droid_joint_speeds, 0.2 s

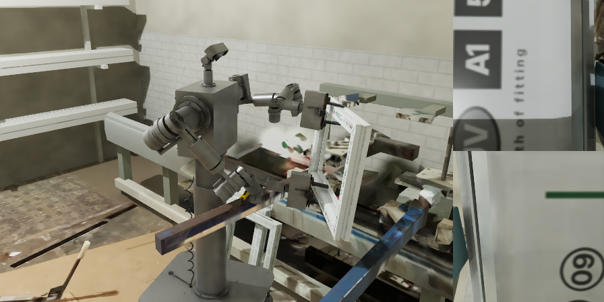R joints -52 104 146 47 -37 -80 36, 548 -9 1069, 98 18 -9, -7 -10 -99, 65. L joints -10 102 13 -85 -14 87 -20, 578 23 1412, 99 -11 -6, -7 -10 -99, 63. Torso joints 141. Base. Camera 756 -1622 1840, -35 87 -34, 93 38 0

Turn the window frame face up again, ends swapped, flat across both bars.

[0.00, 0.00, 0.01, -0.01, 0.00, 0.02, 0.00, 0.38, 0.00, 0.00, 0.00, 0.00, 0.00, 0.00, 0.00, 0.72, 0.000, 0.000, 0.000, 0.00]
